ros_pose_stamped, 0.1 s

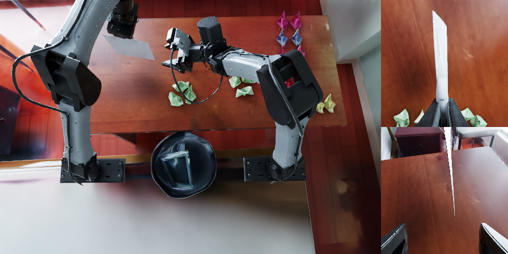R 384 60 148, 15 89 -42, 99 -17 0, 62. L 417 186 221, 5 20 -98, 98 -19 1, 8. Camera 2 3 867, 18 -3 -98, -1 -100 3
right_pose: {position: {x: 0.3843, y: 0.0600, z: 0.1475}, orientation: {x: -0.646, y: -0.542, z: -0.411, w: 0.347}}
right_gripper: {position: 0.0616}
left_pose: {position: {x: 0.4166, y: 0.1864, z: 0.2209}, orientation: {x: -0.765, y: -0.635, z: -0.084, w: 0.060}}
left_gripper: {position: 0.0083}

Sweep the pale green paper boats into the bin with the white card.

right_pose: {position: {x: 0.3843, y: 0.0600, z: 0.1477}, orientation: {x: -0.645, y: -0.542, z: -0.412, w: 0.348}}
right_gripper: {position: 0.0617}
left_pose: {position: {x: 0.4120, y: 0.1880, z: 0.2208}, orientation: {x: -0.765, y: -0.635, z: -0.079, w: 0.068}}
left_gripper: {position: 0.0000}
